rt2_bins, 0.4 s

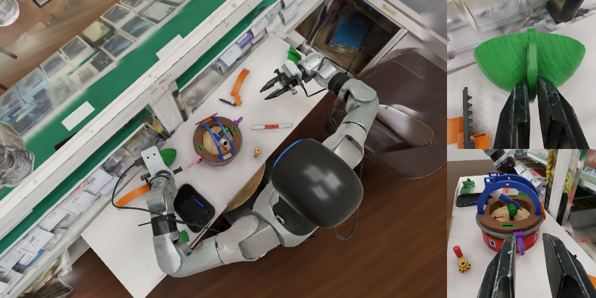R 263 -180 159, 22 96 -17, 98 -22 0, 20. L 339 198 61, 58 -15 -80, -27 -96 -1, 6. Camera 82 155 919, 18 -16 -97, -67 -74 0

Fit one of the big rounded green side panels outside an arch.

0 128 128 128 128 128 128 193 128 128 140 128 127 128 255
